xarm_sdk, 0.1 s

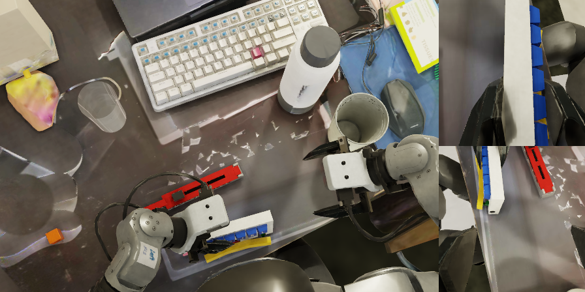R 170 -151 135, 10 72 -69, 99 -14 -1, 80. L 142 3 48, -23 -70 -67, -96 3 29, 29. Camera 108 26 984, 19 -6 -98, -30 -95 0
right.set_servo_cartesian([169.8, -151.0, 135.3, -179.3, -46.6, 81.4])
right.set_gripper_position(850)
left.set_servo_cartesian([141.8, 3.2, 48.2, 156.6, -42.8, -75.4])
left.set_gripper_position(314)

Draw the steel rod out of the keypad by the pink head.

right.set_servo_cartesian([169.6, -151.1, 135.1, -179.2, -46.6, 81.3])
left.set_servo_cartesian([139.9, 4.0, 45.8, 145.7, -39.4, -66.7])
left.set_gripper_position(197)
